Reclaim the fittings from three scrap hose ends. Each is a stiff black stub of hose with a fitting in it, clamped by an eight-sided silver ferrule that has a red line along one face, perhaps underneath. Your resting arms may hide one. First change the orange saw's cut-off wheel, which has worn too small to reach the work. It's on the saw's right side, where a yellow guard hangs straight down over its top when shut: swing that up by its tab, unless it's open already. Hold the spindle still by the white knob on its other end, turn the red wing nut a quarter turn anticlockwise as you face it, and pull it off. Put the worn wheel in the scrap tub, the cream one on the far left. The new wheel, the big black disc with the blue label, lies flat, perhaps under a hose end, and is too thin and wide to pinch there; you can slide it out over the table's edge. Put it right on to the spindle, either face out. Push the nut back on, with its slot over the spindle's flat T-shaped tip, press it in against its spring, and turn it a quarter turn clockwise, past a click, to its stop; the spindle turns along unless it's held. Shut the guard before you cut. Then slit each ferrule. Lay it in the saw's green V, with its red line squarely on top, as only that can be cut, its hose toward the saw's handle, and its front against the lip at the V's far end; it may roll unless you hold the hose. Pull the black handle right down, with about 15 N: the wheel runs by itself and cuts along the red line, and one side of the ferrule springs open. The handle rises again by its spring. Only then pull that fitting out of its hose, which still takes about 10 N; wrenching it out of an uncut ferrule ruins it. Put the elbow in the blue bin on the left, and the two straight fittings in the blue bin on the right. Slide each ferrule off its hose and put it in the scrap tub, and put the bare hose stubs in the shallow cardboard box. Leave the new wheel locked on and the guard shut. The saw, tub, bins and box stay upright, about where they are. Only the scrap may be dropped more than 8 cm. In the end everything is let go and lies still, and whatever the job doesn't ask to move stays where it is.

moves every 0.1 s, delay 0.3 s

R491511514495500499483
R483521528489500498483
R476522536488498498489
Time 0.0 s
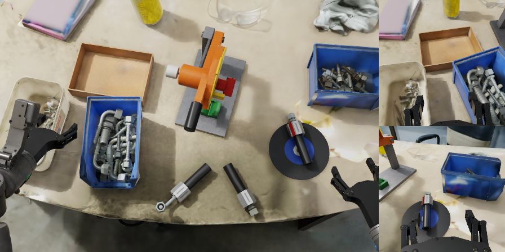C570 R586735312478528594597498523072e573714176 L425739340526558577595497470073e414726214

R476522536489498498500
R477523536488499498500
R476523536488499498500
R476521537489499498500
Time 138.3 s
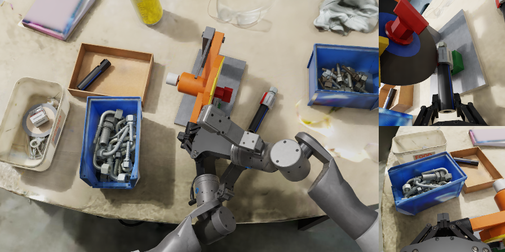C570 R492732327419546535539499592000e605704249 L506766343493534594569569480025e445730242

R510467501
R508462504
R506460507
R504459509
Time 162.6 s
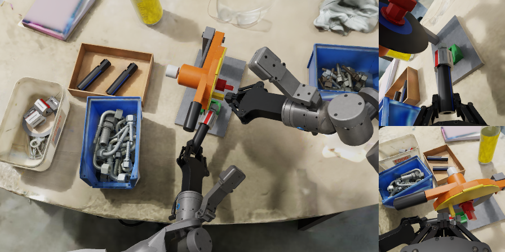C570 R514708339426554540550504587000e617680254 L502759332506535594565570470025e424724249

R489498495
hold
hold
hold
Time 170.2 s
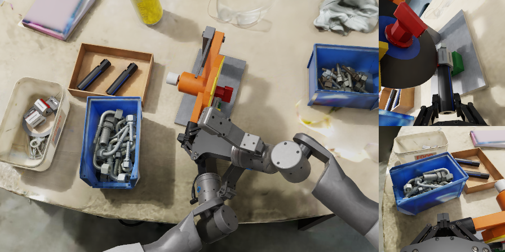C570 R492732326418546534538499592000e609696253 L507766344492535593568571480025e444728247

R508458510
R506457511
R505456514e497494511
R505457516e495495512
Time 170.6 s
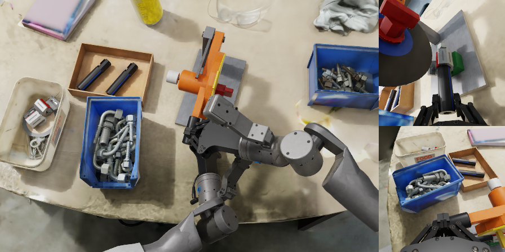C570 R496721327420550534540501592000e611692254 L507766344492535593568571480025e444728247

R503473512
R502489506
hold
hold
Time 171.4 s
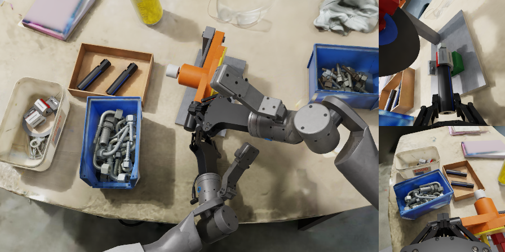C570 R498705332420549534540500592000e611688258 L507766344492535593568571480025e444728247

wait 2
R517496485506490496540 L499493498501500499490
R534492469512481492540 L498486496503500499490
R544503467516479488532 L492484484504507498490
R542517468518478487512 L487483472504514498490
R539531469515480485500 L482486466503517499490
R536538471513482483500 L484484465503517498490
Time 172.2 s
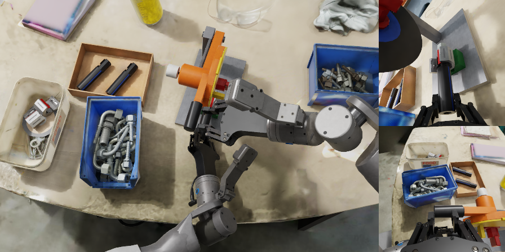C570 R506703325418551526522487597033e617681253 L506764342494534594568571479025e440728246

R532542471511483482500 L488480468507523498490
R531543472509484482500 L492478470509529498490
R517526482505491489500 L490477472510531499490
R504509492501498497500 L490475473511531499490
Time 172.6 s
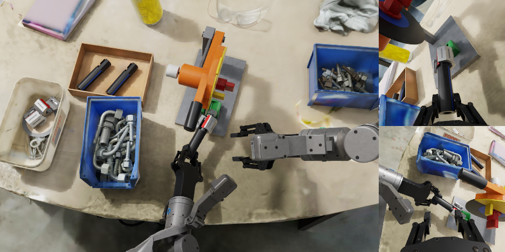C570 R522715313425564516489464593039e624673243 L500761328517531593562571465025e416723242

R499501498e499505498 L493470470515528501490
R500502498e499505499 L495464468519526502490
R499501498 L504455472522522503490
R499501498 L509448480525519504490
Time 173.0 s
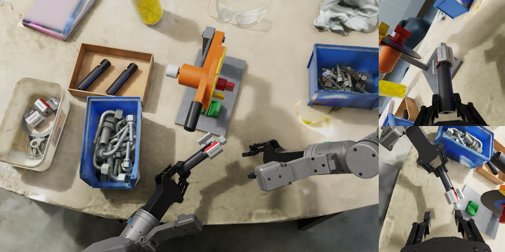C570 R529723308432572513475460588039e626671239 L496754316556519581543576452025e392705242

L511463490516511501490
L505484498505503499490
L504493498
L504492498
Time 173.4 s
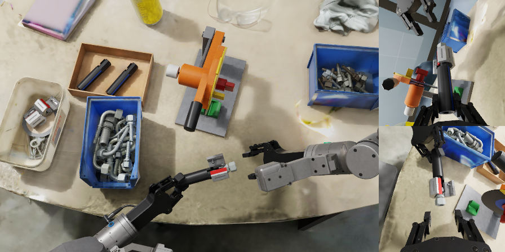C570 R529724308432572513475460588039e626672239 L497739306576503565525591466025e383693241

L504492498
L504492498
L504492498
L504492499
L503494499
L503495499
L502495499
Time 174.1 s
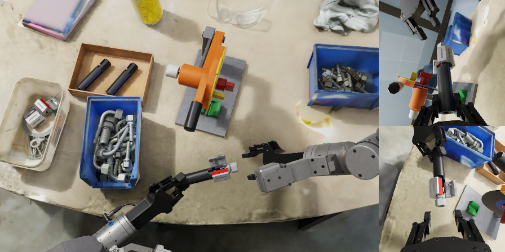C570 R528724308432572513475460588039e626672239 L497738305577502564525591468025e383692241

L502495499
L503495499
L503495499
L502495499
L502495499
L503495499
L503495499
L502495499
L502495499
L503495499
L503495499
L502495499
L502495499
L503495499
R499504500 L503495499
R498507500499500501500 L502495499
R491513500 L502495499
R485517503 L503495499
R482519502 L503495499
R483519503 L503495499
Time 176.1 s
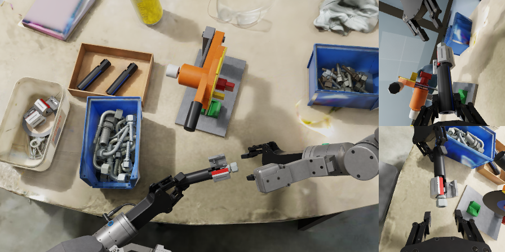C570 R528725308432572513475460588039e625673239 L497737305577502564525591468025e383692241

R490512501499500500460 L502495499
R497505500499500500460 L502495499
R500501500500500500473 L502496500
R500501500500500500479 L502496500
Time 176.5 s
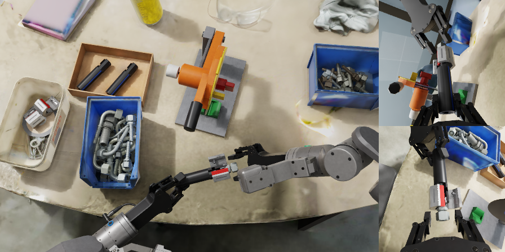C570 R521732309431572513475460588033e623678243 L497737305577502564525591468025e383692241

R500501500500500500479 L502496500
R500501500499500500479 L502496500
R507499502 L502496500
R514498503 L502497499
R519498504 L501497500
R521499506
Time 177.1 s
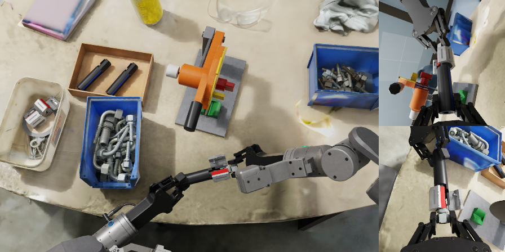C570 R521732309431572512475461588021e623678243 L498737305577501563525591468025e383692241

R521498506
R521499506 L498500501
R515500504 L498500501
R513500503 L498501501
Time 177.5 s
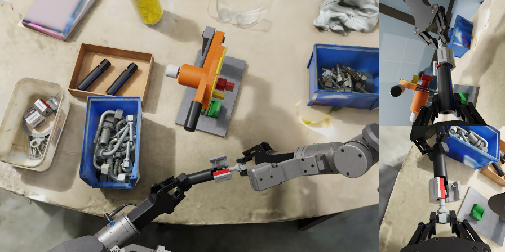C570 R526731309431571511474461588021e624676241 L499736305578500563525591468025e383693241

R512500503
R511499503
R508497502
R508497502
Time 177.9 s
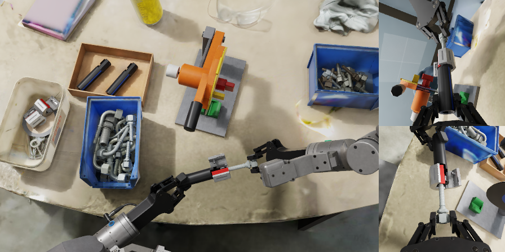C570 R532731311431572512475461589022e625674239 L498736305578500563526591468025e383692241

R508498503
R508498503
R504498502
R502498501
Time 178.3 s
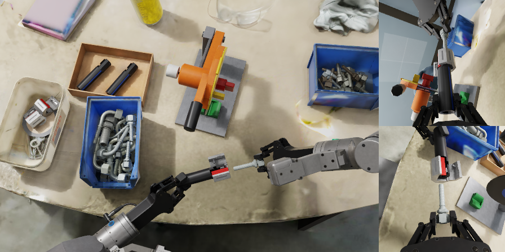C570 R535730311432572512475462589022e626673238 L498736305578500563526591468025e383692241

R500498501
R500498501
hold
hold
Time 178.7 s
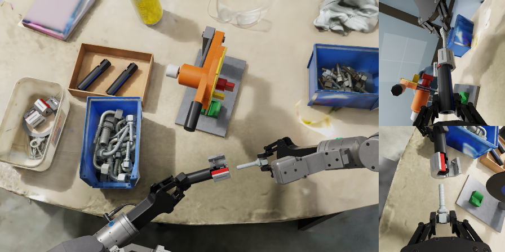C570 R537730312432572512475462589022e626673238 L498736305578500563526591468025e383692241

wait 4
R517501517496512500490 L479496510492503497490
R534502534491524500490 L458493520485506494490
R544503542488529499490 L446489529485506494490
R543503542488529499490 L447489529484506494490
R542502542489529499490 L446491529486505494490
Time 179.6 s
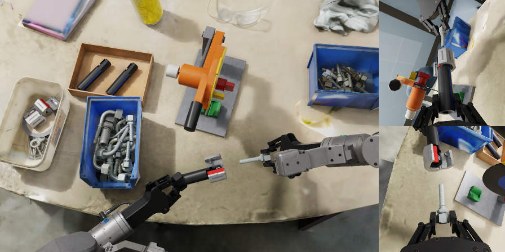C570 R540730316433572516485466593022e626673238 L493736306580503560528587459025e381688240

R542502542489529500490 L446492528488503495490
R542502542489529500490 L445499528491499497490
R542502542489530499490 L445501528494496499490
R542501542489529500490e487514524 L446505526494495500490
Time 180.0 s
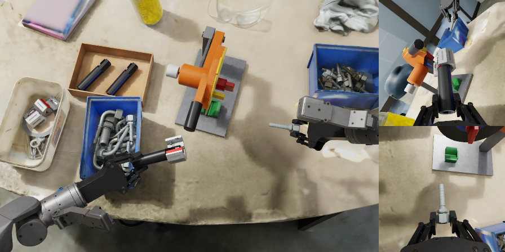C570 R558732333444578529525483595022e625673241 L472733316586508551531571437025e376676235

R541500542489529500490e484513529 L446505526495495500490
R541501541489530501490 L446506526496495500490
R541501542489529500490 L446506526496494500490
R542503542488529499490 L447506525495494501490
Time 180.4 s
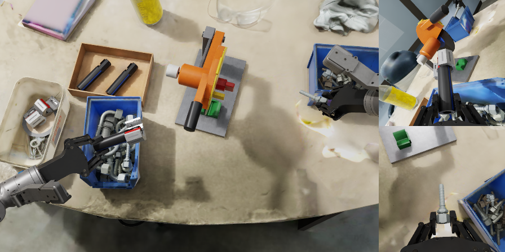C570 R575733350459584536563497578022e621677249 L450734326584511554536563431025e375673234

R540504542488529500490 L447506524495494501490
R525515529493518500490 L445507519494493503490
R511526516497508500490 L444509514493493506490
R503536505498503499490 L442509510492492508490
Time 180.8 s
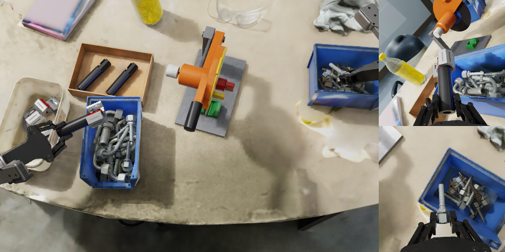C570 R591735367475590535589508545022e611678264 L428737335579515559542557430025e375673235

R500538502 L440508508492491509490
R498538502 L441507507492492510490
R498538502 L442505508492493512490
R499524500 L463498508495500520490
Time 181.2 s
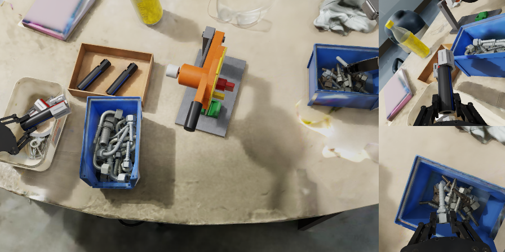C570 R596745374480592534594509533022e602679273 L406741340571529564545552428025e375672235

R500509498 L483492507497507527490
R501501499500500500518 L499484509500511528490
R501501499500500500518 L503483509500512528490
R500501500500500500516 L506483509500513527490
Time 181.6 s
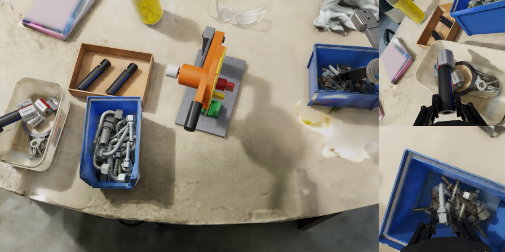C570 R595756375479592533594509533022e598683275 L387745340558553562534554423025e374669234

R500500500 L508484509500514527490
L510488507501515527490
L515490506502517526490
L517493505502518526490
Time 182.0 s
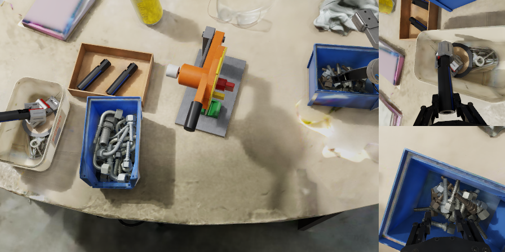C570 R595756375479592533594509533038e598683275 L386741342540576550495557418025e374666233

L517494505501517526490
L518494504501517526490
L518494505502518526490
L513496503501511514490
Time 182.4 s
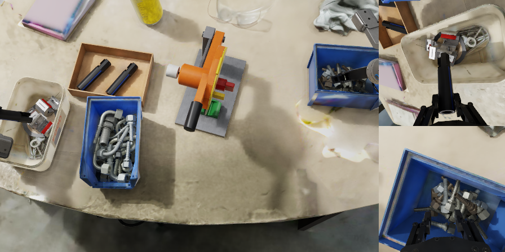C570 R595756375479592533594509533038e598683275 L388739344517588544455546424025e374665235

L509499501500504503490
hold
hold
hold
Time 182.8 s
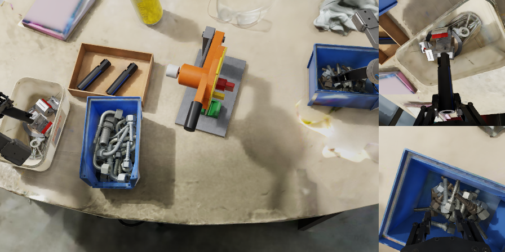C570 R595756375479592533594509533038e598682274 L393737346501590543431532434025e375665239

hold
R501477497 L503480501499494489490
R503454495 L506459502499487479490
R504441497 L510467514498480478490
R503441497 L520491520495477480490
R502464499501500499534 L532509523493476481490
R502487502501500499534 L533514523492475481490
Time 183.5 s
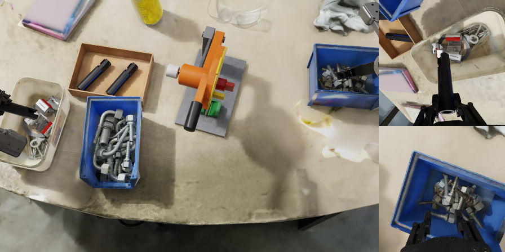C570 R595745373479592533594510532038e602679272 L396729346513590542447542426025e375665239

R501500500500500500523 L534517522491476481490
R501500500500500500506 L532517523492476481490
L533517523492475482490
L532517522491475482490
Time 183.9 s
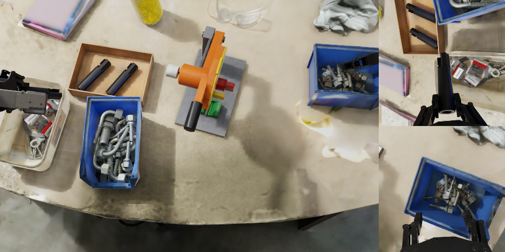C570 R596733372479592533594509533069e606674271 L408731355524589539490543410025e379668249

L534517522491476481490
L532517523492475481490
L533517523492475481490
L533518522491476481490
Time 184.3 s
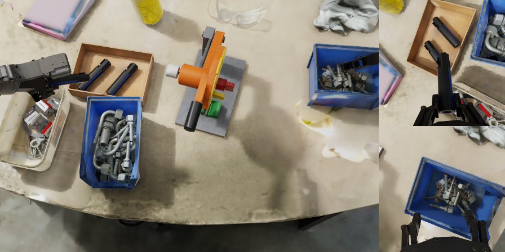C570 R596733372479592533594509533071e606674271 L422738365534585540533529410025e385674259

L530523520492479484490
L526527518493482486490
L517532511496490492490
Re503494499 L508536506499496497490
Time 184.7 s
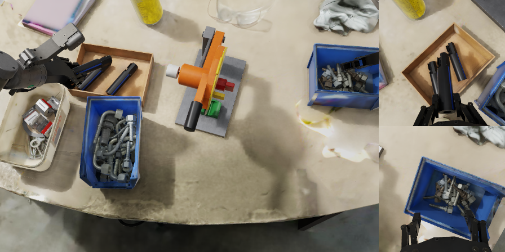C570 R596733372479592533594509533071e606674271 L435744374541580544567506426025e393682267

Re503494499 L503537504
R503500500 L503538503
L502523501
L500510499
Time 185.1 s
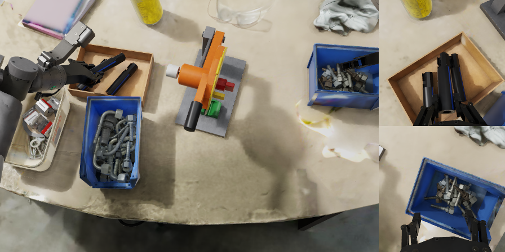C570 R596733372479592533594510533071e606673271 L441757379544577547576497435025e401689271

L498501500500500500515
L499501500500500500515
L499500500500500500514
hold
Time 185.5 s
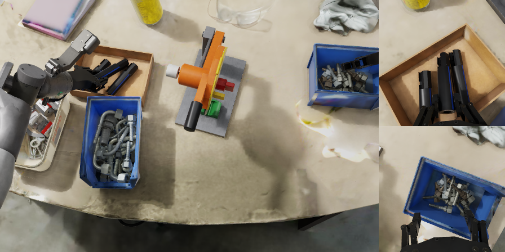C570 R597733372480592533594509533071e606673271 L442764380544577546576496435025e405692272

hold
hold
hold
hold
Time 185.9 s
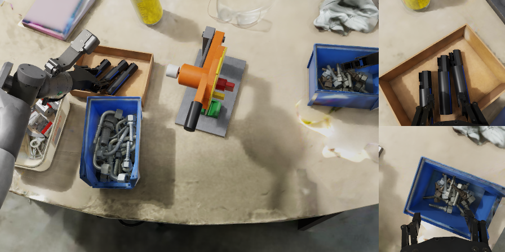C570 R596733372480592533594509533071e606673271 L442764380544577546576496435039e404691272

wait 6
L497478497
L495456495
L494441495
L495441494
L491444488501500500534
L489445484501500500534
L493466490501501500523
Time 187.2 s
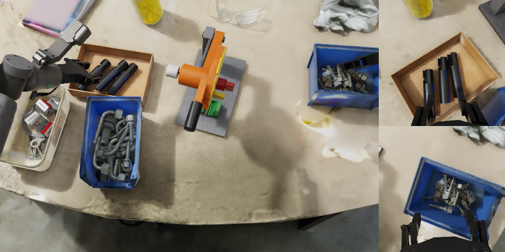C570 R596733372480592533594509533071e606673271 L439749377543578546576496435039e398687269

L499487498501501499506
L502499499
hold
hold
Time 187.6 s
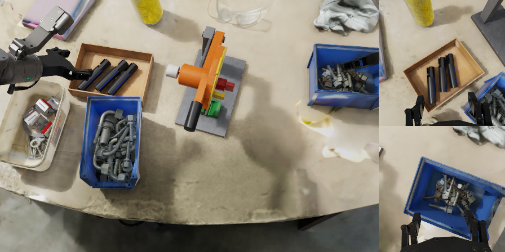C570 R596733372480592533594509533071e606673271 L435732373543577546576496435071e391681265

hold
hold
hold
hold
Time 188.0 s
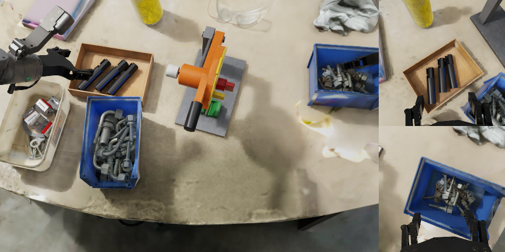C570 R596733372480592533594509533071e606673271 L436732373544577546576496435072e391681265

hold
hold
hold
hold
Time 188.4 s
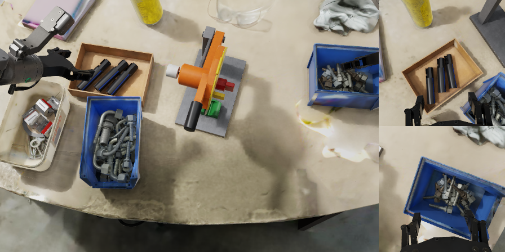C570 R596733372480592533594509533071e606673271 L436732372544577546576496435072e391681265

hold
hold
hold
hold
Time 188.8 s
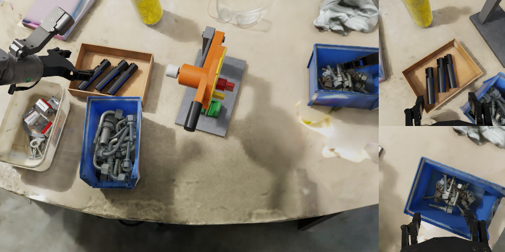C570 R596733372480592533594509533071e606673271 L436732372544577546576496435072e391681265

done
